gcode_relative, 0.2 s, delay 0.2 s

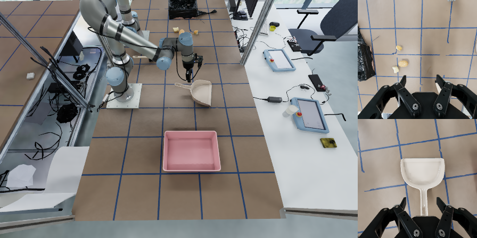R 515 -325 158, 14 -1 -99, -16 -99 -1, 87. L 510 252 359, 0 3 -100, 2 -100 -3, 88. Camera 439 -1131 998, -1 48 -88, 100 0 -1

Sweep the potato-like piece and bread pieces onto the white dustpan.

T1 G91 G1 X-2.1 Y-0.5 Z-2.9 A-0.1 B-0.3 C0.0 S87.1
